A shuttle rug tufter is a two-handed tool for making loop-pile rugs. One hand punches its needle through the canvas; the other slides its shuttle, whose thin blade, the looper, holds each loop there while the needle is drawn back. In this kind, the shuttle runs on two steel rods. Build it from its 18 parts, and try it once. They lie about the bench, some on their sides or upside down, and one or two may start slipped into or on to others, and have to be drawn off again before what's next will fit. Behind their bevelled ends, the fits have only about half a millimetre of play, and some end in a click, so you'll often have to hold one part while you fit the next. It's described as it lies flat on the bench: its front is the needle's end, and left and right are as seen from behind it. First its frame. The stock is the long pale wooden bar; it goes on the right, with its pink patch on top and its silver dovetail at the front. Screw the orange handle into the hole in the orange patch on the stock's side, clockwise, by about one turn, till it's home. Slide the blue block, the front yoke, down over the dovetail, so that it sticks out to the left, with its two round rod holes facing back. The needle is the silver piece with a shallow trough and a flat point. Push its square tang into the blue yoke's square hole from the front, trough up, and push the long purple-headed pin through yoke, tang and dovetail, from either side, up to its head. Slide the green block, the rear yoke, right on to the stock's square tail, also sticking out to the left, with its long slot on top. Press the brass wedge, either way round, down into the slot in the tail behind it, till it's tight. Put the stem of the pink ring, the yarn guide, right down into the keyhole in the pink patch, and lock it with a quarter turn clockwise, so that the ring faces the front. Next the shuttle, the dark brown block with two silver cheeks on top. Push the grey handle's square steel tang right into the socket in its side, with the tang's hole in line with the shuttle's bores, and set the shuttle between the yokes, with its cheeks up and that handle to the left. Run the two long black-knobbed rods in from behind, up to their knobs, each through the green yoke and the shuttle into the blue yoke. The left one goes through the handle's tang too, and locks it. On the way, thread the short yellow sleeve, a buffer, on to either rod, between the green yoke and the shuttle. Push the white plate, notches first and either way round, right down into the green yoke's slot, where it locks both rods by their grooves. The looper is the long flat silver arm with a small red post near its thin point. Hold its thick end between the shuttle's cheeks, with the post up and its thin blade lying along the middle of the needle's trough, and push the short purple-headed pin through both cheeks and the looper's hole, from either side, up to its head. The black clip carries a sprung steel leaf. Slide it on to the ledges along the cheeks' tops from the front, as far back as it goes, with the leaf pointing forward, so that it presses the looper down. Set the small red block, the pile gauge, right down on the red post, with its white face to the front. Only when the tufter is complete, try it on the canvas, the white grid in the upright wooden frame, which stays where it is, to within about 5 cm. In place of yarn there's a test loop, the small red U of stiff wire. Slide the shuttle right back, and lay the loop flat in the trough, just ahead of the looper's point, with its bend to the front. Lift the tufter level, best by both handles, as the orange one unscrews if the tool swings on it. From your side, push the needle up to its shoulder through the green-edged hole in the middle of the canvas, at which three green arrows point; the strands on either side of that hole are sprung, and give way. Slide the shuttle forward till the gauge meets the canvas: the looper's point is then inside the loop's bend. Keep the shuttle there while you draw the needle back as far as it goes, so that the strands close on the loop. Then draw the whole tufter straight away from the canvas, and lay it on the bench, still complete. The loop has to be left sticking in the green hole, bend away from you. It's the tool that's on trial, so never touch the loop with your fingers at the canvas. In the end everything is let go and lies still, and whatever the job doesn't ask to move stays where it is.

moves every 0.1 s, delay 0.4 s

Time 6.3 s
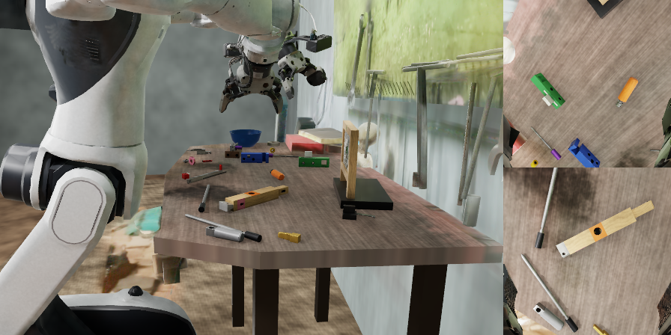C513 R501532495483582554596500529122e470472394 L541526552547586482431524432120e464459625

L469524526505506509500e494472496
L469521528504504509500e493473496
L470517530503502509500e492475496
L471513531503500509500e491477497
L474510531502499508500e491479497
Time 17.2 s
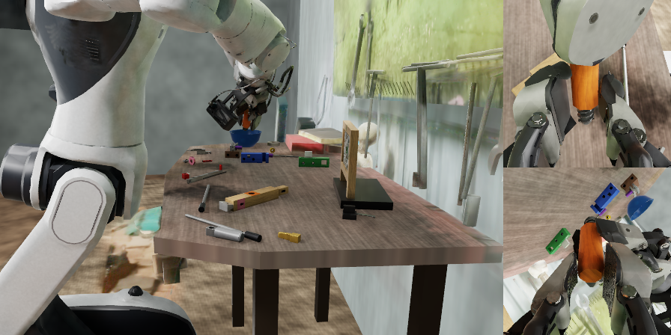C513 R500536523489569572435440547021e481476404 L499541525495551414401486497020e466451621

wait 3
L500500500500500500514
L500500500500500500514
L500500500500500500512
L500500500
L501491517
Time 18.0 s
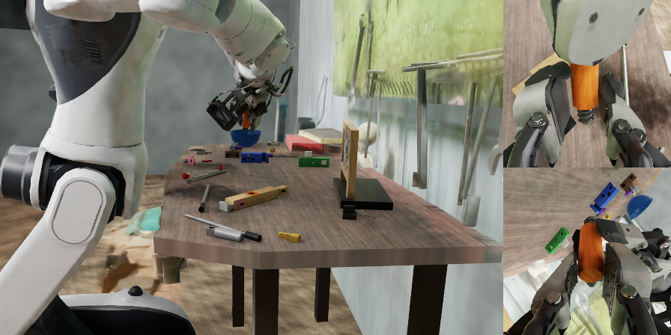C513 R500536523489568572435440547021e481476404 L499541525495551414401486497021e466451621

L502481533
R501508492491499498490 L503499526498507489500
R502516484483499496490 L500520509495515479500
R501518482479497495490 L496534502493519476500
R500519480478496495490 L496537502493520475500
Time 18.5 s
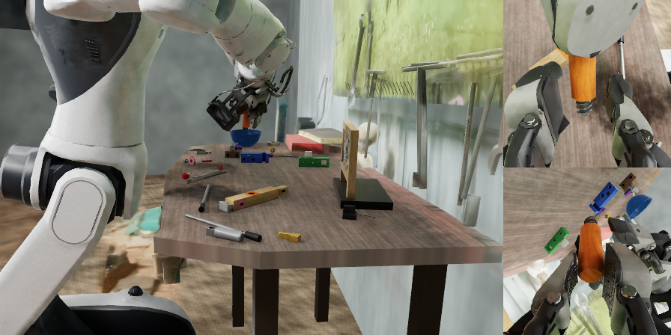C513 R500536523489568572435440546021e481476405 L499538529495551414401485497033e465451623

R502519479477496495490 L496538502493520474500
R503520478477497495490 L496538502493520474500
R503520479477497495490e519474531 L496535502494518477500
R502520479477497495490e519471536 L496531502495516479500
R504519481479497495490 L497523501496512484500
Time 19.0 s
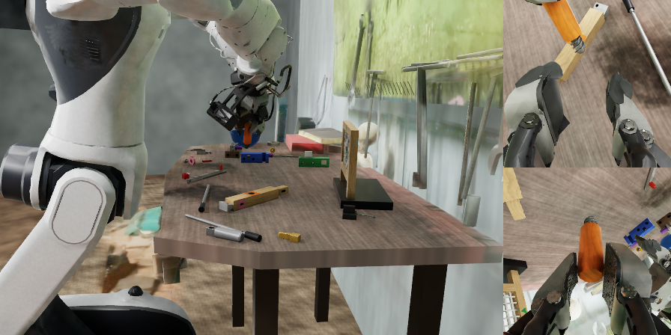C513 R501545514492588546430462561021e486471410 L499549534489546412407527526033e465460624

R503518484482497496490 L498518501498509489500
R502518489488498497490 L499510500499505495500
R501518493493499498490e506490522 L499504500
R500517496496500499490e505491517
R502514497
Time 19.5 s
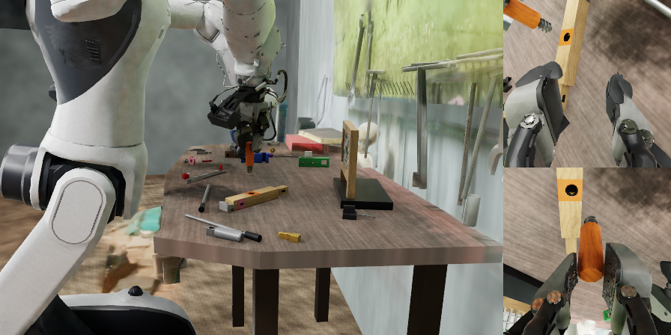C513 R502555503499600510426493567021e493461424 L497563535480543412435562544033e470471617

R502508499
R500504499
hold
hold
R500503500
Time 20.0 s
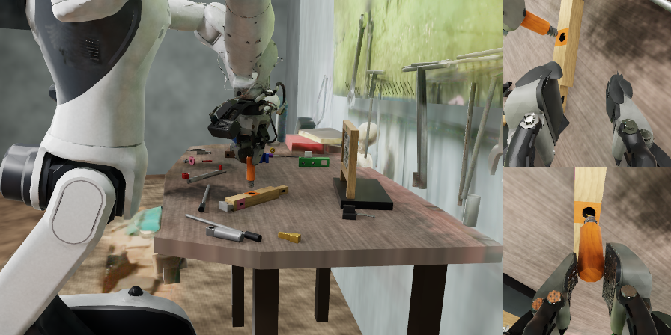C513 R503563501501600500425501566021e496459432 L497564535479543412438563546033e471473616

R501505500
R501507500
R500507500
R500505500e501494505
R500505500e501493506
R502506499
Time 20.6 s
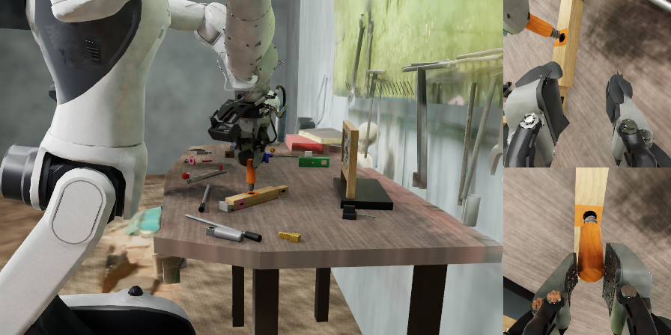C513 R503564501501600500425501566021e496460433 L497565535479543412438563546033e471473616

R500506499
R500505500
R500503500
R500503500
R499502500
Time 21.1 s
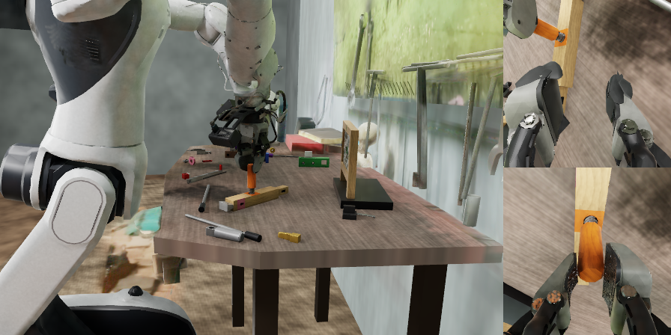C513 R503567501501600500425501566021e497460434 L497565535479543412438563546033e471473616

R499502499
R499502499
R499502499
R499502499
R499502499
R499502499
R499502499
R499502499
R499502499
R499502499
R499503499500523500490
R499503499500546499490
R499503499501554500490
R497503500501553501490e502482513
R499503497498560500490e503481516
R501503493496571500490e503483516
R501503489494582500490e503483517
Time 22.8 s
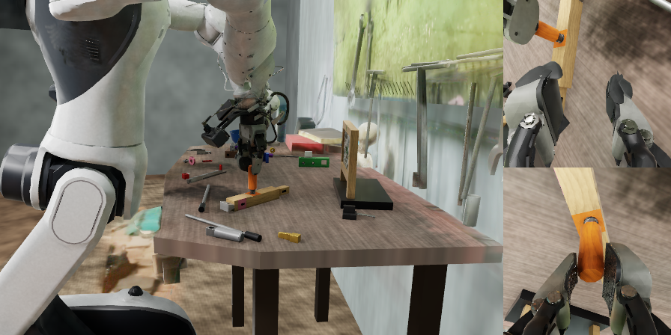C513 R503568501502600500457501590021e497465432 L497565535479543412438563546033e471473616

R501503484492592501490e502486516
R502503477490577502490e502488513
R501503471487561502490e501491510
R500502469487542502490e501494507
R498502476490522502490
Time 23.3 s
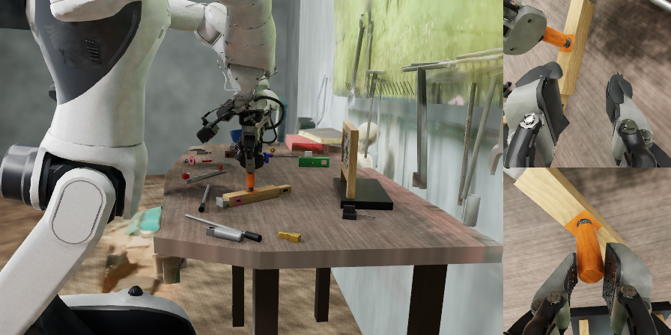C513 R503568507500600508515492598021e497462434 L497565535479543412438563546033e471473616

R499502491496505501490
R500501498
R500501498
R500501498
R500501498
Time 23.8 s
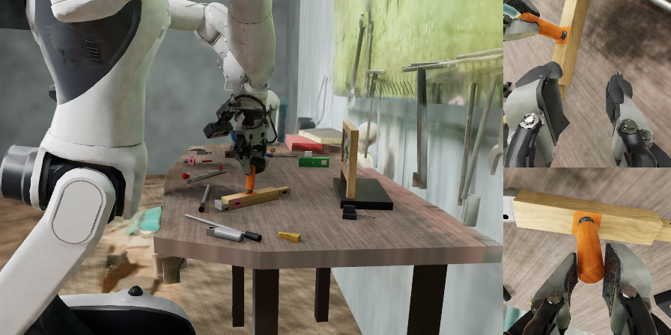C513 R503568501500600498569501573021e498460437 L497565535479543412438563546033e471473616

R500501498
R500501498
R500501498
R500501498
R499501498
R499501498
R499502498498522499490
R500502498496543499490
R499502498496550499490
R499502500496551499490
R499502501496551499490
R499501502497550498490
R499501502497550498490
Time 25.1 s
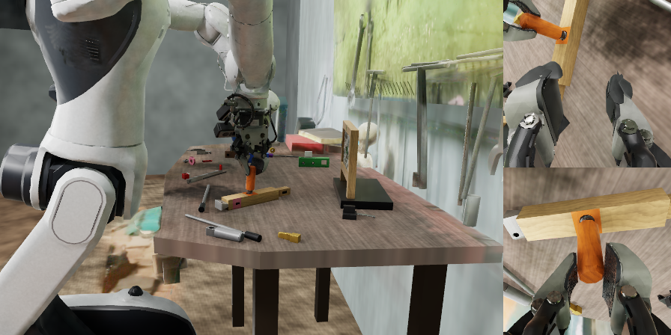C513 R503569500500600494592502539021e498461439 L497565535479543412438563546033e471473616

R500502502497551499490
R501501502497552499490
R501501501497552498490
R501502501498551498490
R500501502498551498490
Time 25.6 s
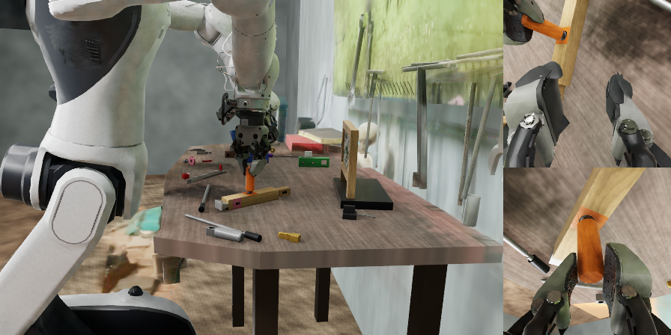C513 R502569500495599489586499448021e498467439 L497565535479543412438563546033e471473616

R504501498494558497490e503444532
R506501494491570496490e500453525
R508501489488582496490e498456524
R509501485485591496490e497455525
R510502482483601497490e495457523
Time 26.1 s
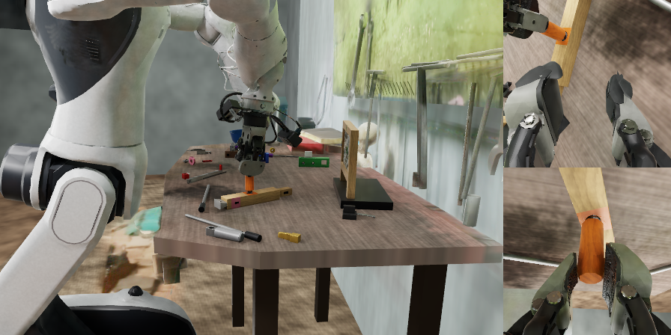C513 R500570502486599494528498404021e498468439 L497565535479543412438563546033e471473616

R511502477480609498490e495464515
R512502473479594498490e496472511
R511501468479578499490e496478507
R509501465480559500490e497484505
R504501468483539501490e498489503
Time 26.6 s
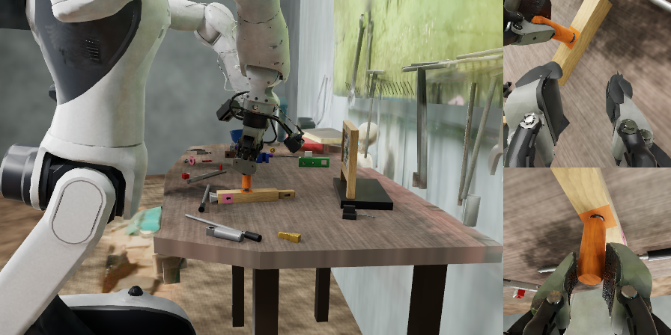C513 R499570508483598505471500404021e498458445 L497565535479543412438563546033e471473616

R500501479490517501490
R499500493497503500490
R499500497
R499500498
R499500498
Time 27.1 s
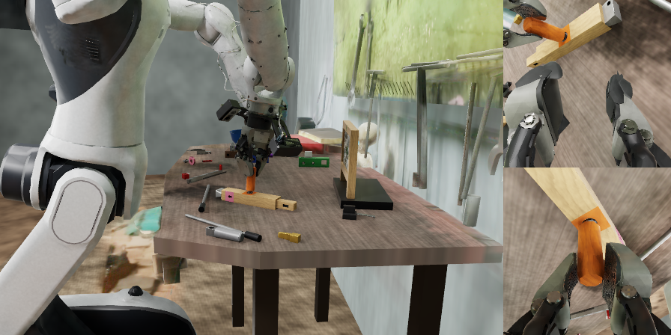C513 R502570502486599501414488450021e498452447 L497565535479543412438563546033e471473616

R499500498
hold
hold
hold
R500500500500500501514 L499503496499503497500
R500500500500500501514 L498505492498506494500
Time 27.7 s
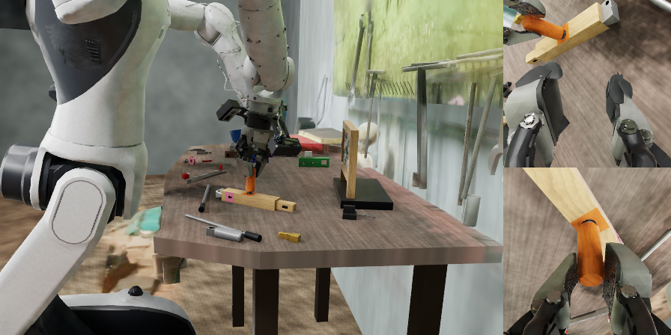C513 R502570501486599499414487451021e497451447 L497565535479543412438563546033e471473616

R500500500501500496518 L496507487497510490500
R500500501502500491509e499504486 L496509485497512488500
R497499499502500490505e499506483 L495510483496512488494
R495499503503501491500 L495510483496512488494
R496498503502477495500 L495510484496512488494
R498498502501454499500 L496510483496512487500
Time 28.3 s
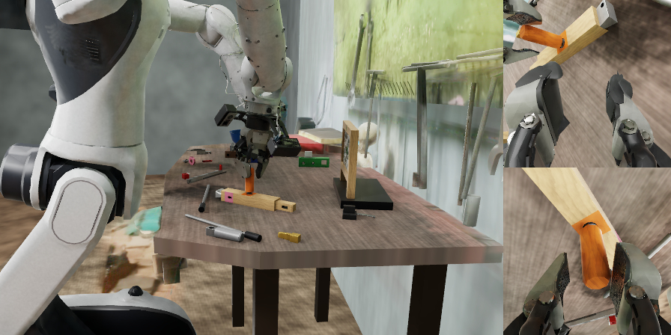C513 R502571500490600499413491451037e497451446 L496567532474543413450571550033e473475612

R501499501500448500500e500500501 L496510483497512487500
R501499501500448500500e500500503 L496510483497513487500
R501499503500448501500 L496510484496513488494
R501499501499447500500 L496511485496512488494
R502499499499444500500e496477527 L495512485497512488494
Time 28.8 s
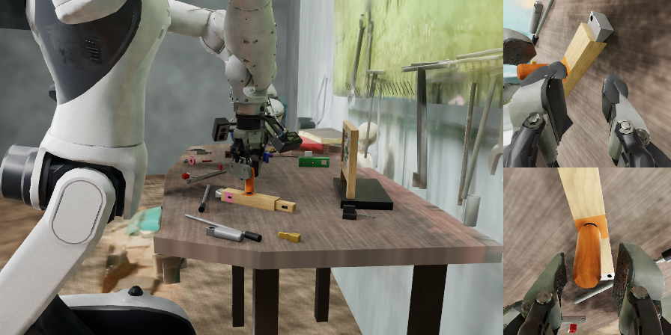C513 R501571499500600501441501419040e497451443 L493572524465544417480583552026e477480603

R501498498499445500500e494474531 L495510485497511488500
R504498495498465499500 L497506490498507493500
R504499497498471499500 L498506493499505495500
R502499500500466499500 L498507493499505495500
R502498499499468499500 L497506492498504495500
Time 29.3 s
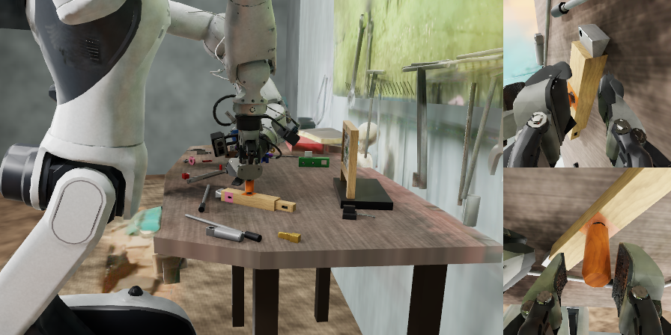C513 R501571501498600502530503405040e496448449 L491577516457548423512587548019e480483594

R502499498499483499500 L499504496499502497500
R502499500499479499500 L499504498
R501499501500468500500 L499504497e497508501
R501499500499465500500 L497505497500501500500e497509501
R502499498499459499500 L499504496
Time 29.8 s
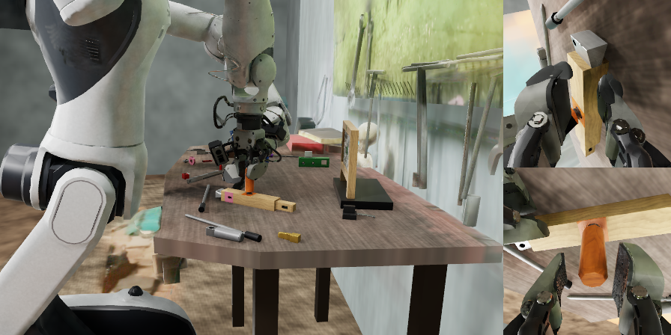C513 R501571500498600500577502436040e494441458 L490580511455550426524587543019e481485589

R502499499500450499500e496495509 L499505497
R502499499500447499500e497496507 L499502497
R502499501500448499500 L499502499
R501499501500448499500
R501499500500448500500
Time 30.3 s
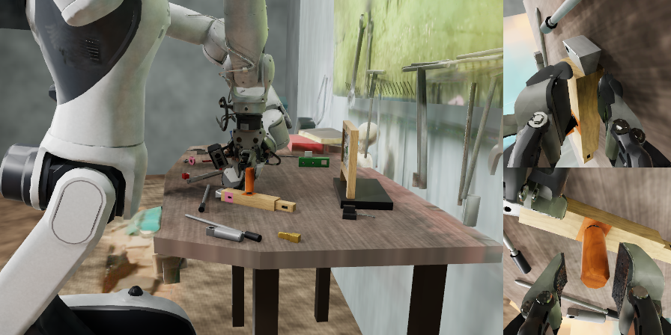C513 R501571500498600499600502496040e492437464 L489582510454550426525587543019e480487589

R501499500499448500500e501500497
R502499501500448499500e502502495 Le497504505
R500500505502448500500 Le497504505
R499500502501448500500
R501499501500448500500 L499501502
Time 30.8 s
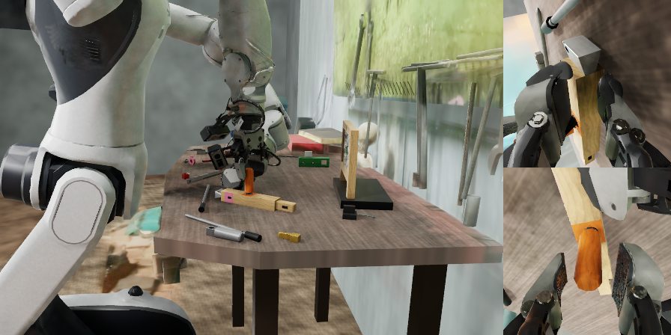C513 R501571499499600498559502581040e490435468 L489582510454550426526587543019e480488588

R501499501499448500500e497497507 L500501502
R503499501500470499460e500500500 L500502502
R502499504501492499460 L500501502
R500499504501499500474 L500501502
R500499504501500500479 L500501502
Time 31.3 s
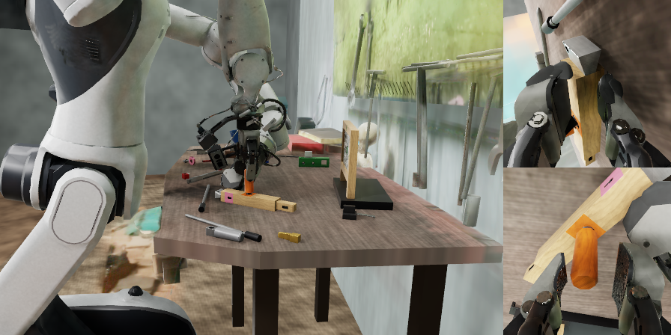C513 R501571499500600499466501594040e489434469 L489582509454549426525587543019e479489589

R500499504501500500479 L500501502
R500499504501500500479
R501500503
R500500503
R500499503
R500500502
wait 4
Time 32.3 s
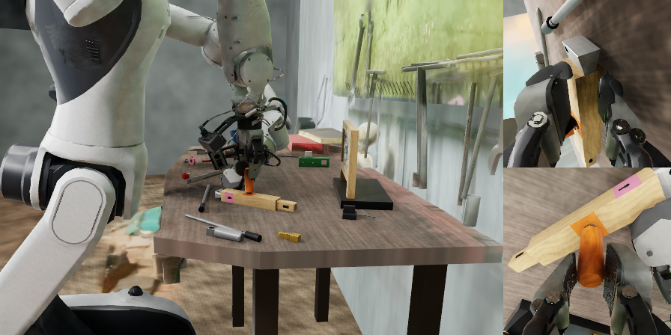C513 R502570500501600499451501587022e489435469 L489582509454550426525587543019e479489589

R500500500499500502490
R501500500497500504490
R501500500498516503490
R501501499499533501490
R500500498500539501490e511511473
R500500499500539501490e511511471
R499500499500539501490
R499500499500539501490
R499501498500539501490
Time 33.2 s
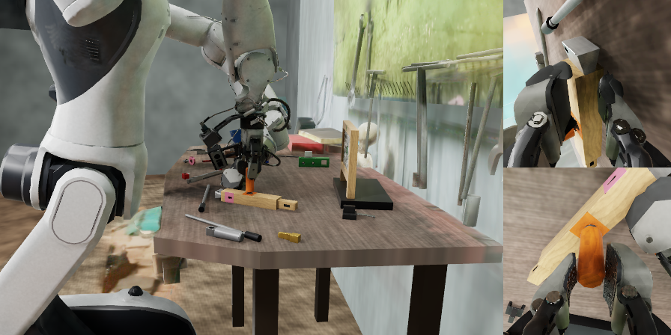C513 R502570500497600498480502598022e491436467 L489582510454550426525587543019e479489589

R499501498501539501490
R499501498501539501490
R499500498500538501490
R499500498500538501490e503508484
R498501498500539501490e504510481
